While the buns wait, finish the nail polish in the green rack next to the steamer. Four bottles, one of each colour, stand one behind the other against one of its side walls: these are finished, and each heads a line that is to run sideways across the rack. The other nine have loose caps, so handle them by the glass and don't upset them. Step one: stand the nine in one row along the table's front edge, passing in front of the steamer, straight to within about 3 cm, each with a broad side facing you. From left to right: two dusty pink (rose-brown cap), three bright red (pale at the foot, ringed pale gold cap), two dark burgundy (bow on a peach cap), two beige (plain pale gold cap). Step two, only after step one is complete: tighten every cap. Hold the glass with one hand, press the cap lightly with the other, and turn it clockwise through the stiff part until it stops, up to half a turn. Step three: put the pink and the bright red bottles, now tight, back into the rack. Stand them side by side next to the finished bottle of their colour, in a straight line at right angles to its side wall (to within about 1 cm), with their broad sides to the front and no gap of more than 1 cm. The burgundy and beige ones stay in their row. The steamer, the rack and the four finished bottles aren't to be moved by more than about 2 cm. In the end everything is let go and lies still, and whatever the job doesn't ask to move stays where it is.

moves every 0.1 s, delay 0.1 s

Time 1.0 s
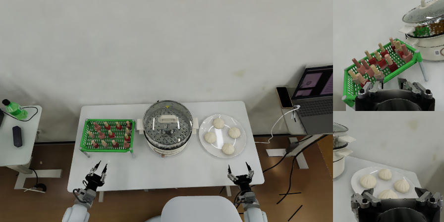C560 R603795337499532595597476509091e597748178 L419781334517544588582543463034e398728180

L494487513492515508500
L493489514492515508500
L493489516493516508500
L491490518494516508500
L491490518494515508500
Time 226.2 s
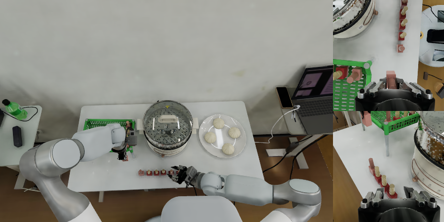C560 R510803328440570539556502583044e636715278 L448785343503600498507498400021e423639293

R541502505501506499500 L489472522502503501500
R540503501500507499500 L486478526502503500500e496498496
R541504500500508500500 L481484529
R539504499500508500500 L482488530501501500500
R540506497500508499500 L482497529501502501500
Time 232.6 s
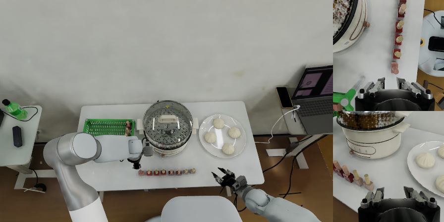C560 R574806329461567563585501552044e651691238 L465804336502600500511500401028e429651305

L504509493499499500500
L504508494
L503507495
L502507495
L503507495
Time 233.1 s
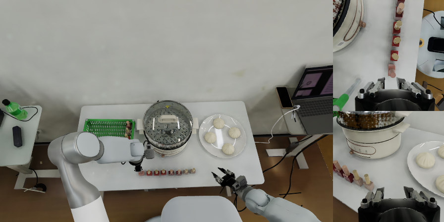C560 R574806329461567563585501552044e651691238 L467808334502600500512499401028e430654307

L503506495
L501504496
L500502498
hold
hold
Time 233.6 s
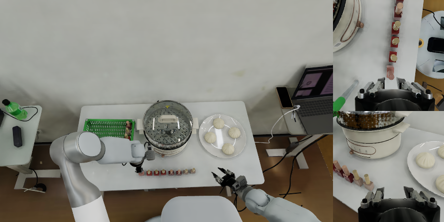C560 R574806329461567563585501552044e651691238 L468810333502600499512499401028e431656308

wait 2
L500513498500500500517
L500526498500501500517
L500530497500501500513
L499526499
L499521500500501500500
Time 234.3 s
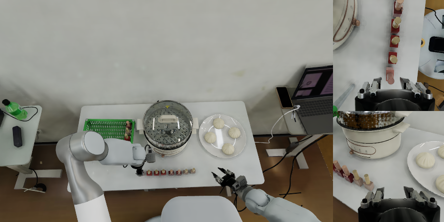C560 R574806329461567563585501552044e651691238 L468819332502600500511499401045e432662311

L500512500
L500510501
L500510501
L500511500e496512502
L499509501e495510501
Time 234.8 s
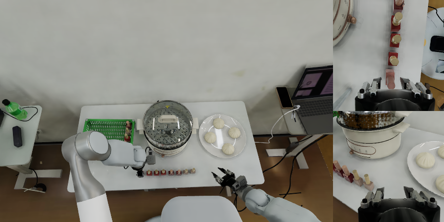C560 R574806329461567563585501552044e651691238 L468825332502600500510499401046e433668313

L500508501
L500507501
L500507501
L501506501
L501503501
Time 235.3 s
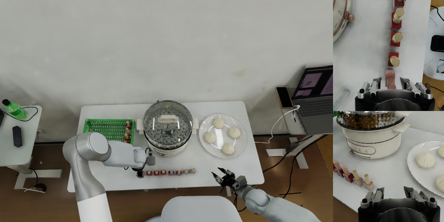C560 R574806329461567563585501552044e651691238 L468829332502600499510499401046e432672314

hold
hold
hold
L501500501500500500471
L500500501500500500471
L500500500500500500479
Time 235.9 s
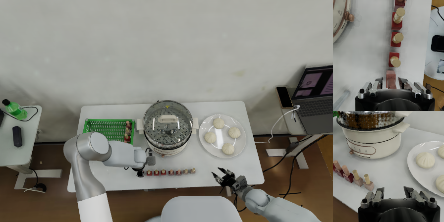C560 R574806329461567563585501552044e651691238 L468829332502600500510499401030e432672314

L500501499500500500494
L500501499500500500495
L500500499500500500495
L500500499500500500495
L500487499500500500505
L500473499
L495458506
L492452509500501500500
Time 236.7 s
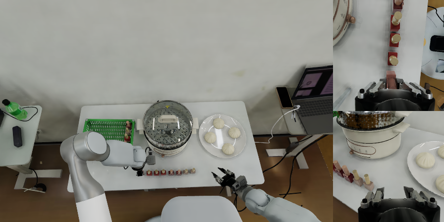C560 R574806329461567563585501552044e651691238 L468823332502600499510499401021e431667312

L485451515
L482453518501502500500
L480454520
L480454520501501500500
L480454520501502500500
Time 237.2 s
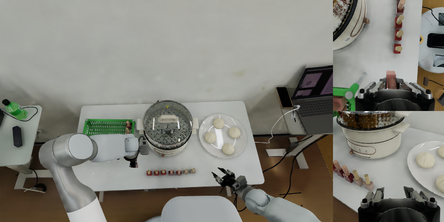C560 R574806329461567563585501552044e651691238 L460800338502600498507498400021e427649302

L479454522
L477456524501501501500
L475458525501501501500
L473468526502501500500
L471478526
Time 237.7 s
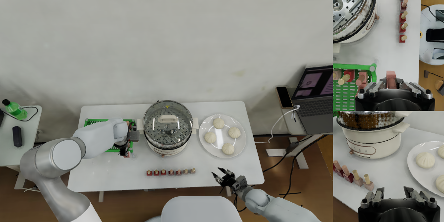C560 R574806329461567563585501552044e651691238 L450779347502600498503498400021e424638293

L473485521501500500500
L473490522
L470494523501501500500
L471497521e489511503
L471503521500500501500e489515506
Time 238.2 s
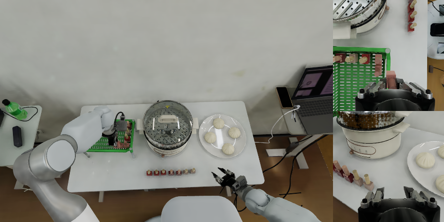C560 R574806329461567563585501552044e651691238 L436773357502600499501499400021e420639291

L473507523
L475508520500501500500
L485519512
L494531505
L499533501
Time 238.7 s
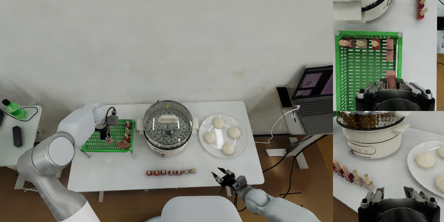C560 R574806329461567563585501552044e651691238 L426779366502600499500499400021e417646295

L501530501
L502527501
L502524499
L501519500
L501514501
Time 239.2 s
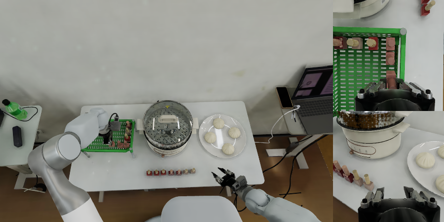C560 R574806329461567563585501552044e651691238 L426793365502600499500499400021e418655301

L503511501
L505508501
L506506501
L505505501e498505501
L505505501e498505501
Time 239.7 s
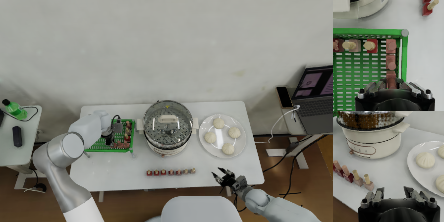C560 R574806329461567563585501552044e651691238 L428798366502600499499499400021e419658303

L505506500
L504505500
L502502501
hold
hold
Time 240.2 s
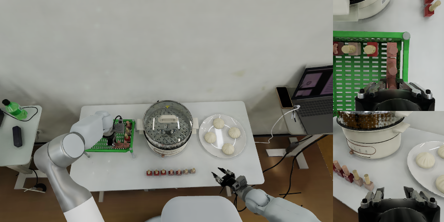C560 R574806329461567563585501552044e651691238 L429800366502600499499499400021e418659304

hold
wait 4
L500501499500500500514
L500501499500500500507
hold
hold
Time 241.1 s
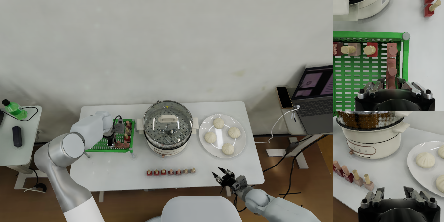C560 R574806329461567563585501552044e651691238 L429800366502600499499499400029e418659304

hold
hold
L500483500
L500467500
L500452503
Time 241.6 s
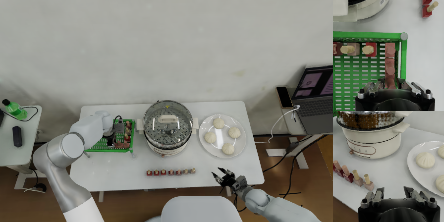C560 R574806329461567563585501552044e651691238 L430794365502600499499499400028e418656302

L500447501
L512460494
L523476486501499500500
L527487482e498487489
L528492482e498490492
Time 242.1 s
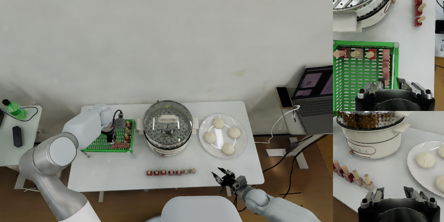C560 R574806329461567563585501552044e651691238 L435779362501600499501499400028e418645295

L530497480500499499500
L531499479
L530502480
L531506480
L529508480500500500500
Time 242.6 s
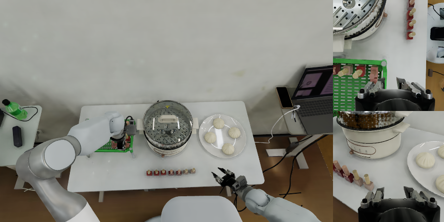C560 R574806329461567563585501552044e651691238 L449779353502600499502499400028e419642293

L527513481
L526518480499499500500
L525520480
L524522483e518505513
L523525484e520507514
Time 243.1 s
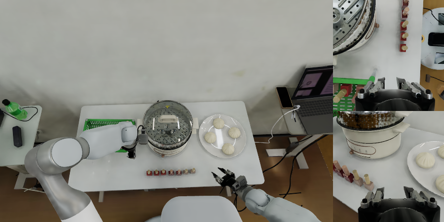C560 R574806329461567563585501552044e651691238 L462786344502600500504499400028e423644297

L519526484500500500500
L518527483
L520526483499499500500
L520524485e518513514
L513515490e516506509
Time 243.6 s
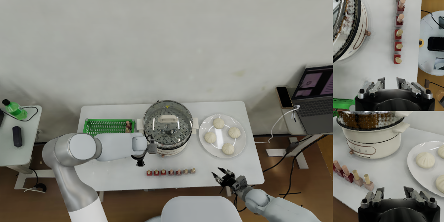C560 R574806329461567563585501552044e651691238 L472799338502600500506500400028e430650304

L509512493
L508513494
L510513493
L508510494
L507507496
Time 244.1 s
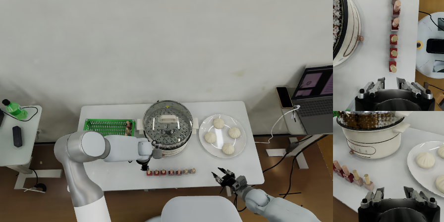C560 R574806329461567563585501552044e651691238 L477806334502600499506499400028e435654308

L506506496
L506506497
L505506497
L505505497
L505504498500499500500
